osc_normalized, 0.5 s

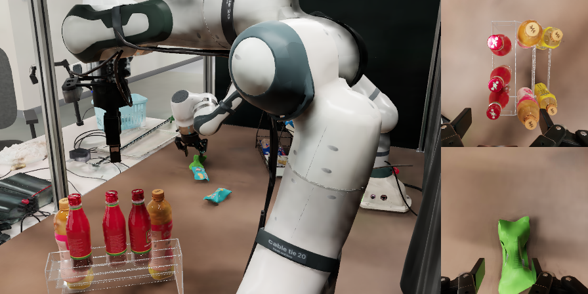R 740 -541 64, 11 -49 -87, -98 -21 0, 62. L 462 343 414, 0 0 -100, 60 -80 0, 87. Camera -147 1107 777, 39 -85 -34, -91 -42 0

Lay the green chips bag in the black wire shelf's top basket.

[0.013, -0.097, -0.172, 0.000, 0.000, 0.000, -0.41, 0.000, 0.000, 0.000, 0.000, 0.000, 0.000, -0.99]
